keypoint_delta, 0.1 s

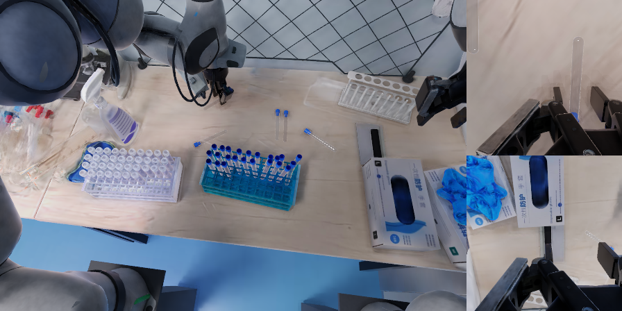R 342 420 261, 0 100 0, -99 0 11, 54. L -84 696 543, 0 100 0, -57 0 82, 38. Camera 718, -5 90 43, 100 6 0

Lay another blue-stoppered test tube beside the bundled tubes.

R500500500495499501504499500 L503518505503501497497501504
